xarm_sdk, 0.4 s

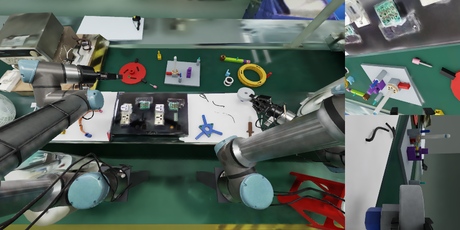R 461 -459 86, 75 63 -22, 16 15 98, 27. L 497 274 225, 43 -66 -62, 44 75 -49, 30. Camera 76 1 753, 38 0 -93, 1 -100 0
right.set_servo_cartesian([461.4, -458.6, 86.3, 102.8, 0.4, 130.2])
right.set_gripper_position(265)
left.set_servo_cartesian([497.1, 274.4, 225.4, -141.3, 37.9, 175.8])
left.set_gripper_position(294)

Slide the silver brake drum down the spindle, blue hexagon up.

right.set_servo_cartesian([461.4, -459.4, 95.1, 102.8, 0.6, 130.2])
right.set_gripper_position(0)
left.set_servo_cartesian([497.2, 274.2, 225.4, -141.3, 37.9, 175.8])
left.set_gripper_position(304)
